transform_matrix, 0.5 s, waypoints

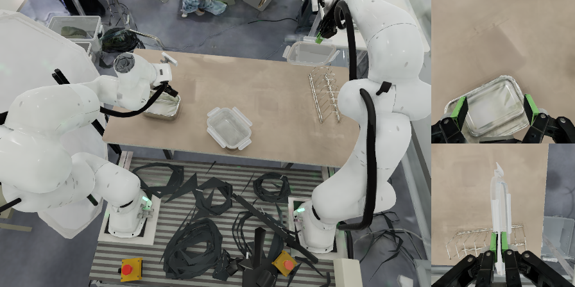R 648 -346 286, -10 25 -96, 99 0 -10, 4. L 453 284 138, 46 -17 -87, -53 -84 -11, 81. Camera -230 25 991, 45 3 -89, 8 -100 1
right matrix: 0.028 0.995 -0.096 0.648 0.968 -0.003 0.250 -0.346 0.248 -0.100 -0.964 0.286; gripper: 0.004
left matrix: 0.714 -0.531 0.457 0.453 -0.515 -0.840 -0.170 0.284 0.475 -0.114 -0.873 0.138; gripper: 0.081

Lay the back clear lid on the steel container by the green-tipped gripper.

right matrix: 0.122 0.981 -0.151 0.626 0.953 -0.073 0.293 -0.278 0.276 -0.180 -0.944 0.285; gripper: 0.000
left matrix: 0.714 -0.531 0.456 0.446 -0.516 -0.840 -0.171 0.301 0.474 -0.113 -0.873 0.150
